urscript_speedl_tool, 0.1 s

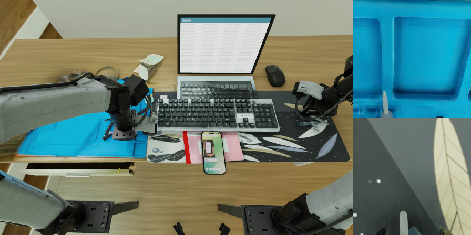R 476 521 290, -8 99 7, 49 -2 87, 29. L -177 536 204, -11 99 -3, 6 -2 -100, 32. Camera 551, -1 89 45, 100 1 0

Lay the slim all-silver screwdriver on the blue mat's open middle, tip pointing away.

speedl(in_tool([0.000, 0.000, 0.000, 0.00, 0.00, 0.00]), a=5) # right
rq_move(183) # right
speedl(in_tool([-0.002, 0.001, 0.004, 0.00, 0.00, 0.00]), a=5) # left
rq_move(172) # left
